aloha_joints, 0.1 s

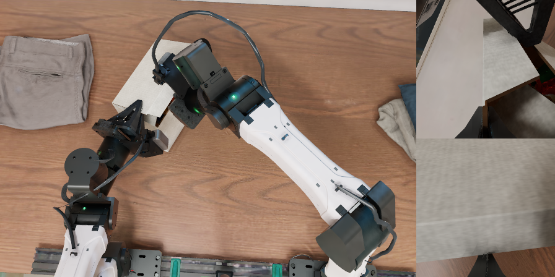R joints 45 112 104 -47 -8 -10, 347 120 226, 32 49 -81, 84 -55 0, 0. L joints 1 51 16 30 21 63, 318 201 241, 94 -32 -8, -22 -42 -88, 3. Camera 48 39 921, 29 2 -96, 6 -100 0
[0.021, 0.881, 0.278, 0.516, 0.366, 1.097, 0.03, 0.785, 1.953, 1.822, -0.825, -0.136, -0.175, 0.00]

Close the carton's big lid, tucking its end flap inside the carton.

[0.012, 0.883, 0.261, 0.541, 0.353, 1.129, 0.00, 0.792, 1.959, 1.806, -0.795, -0.123, -0.166, 0.00]
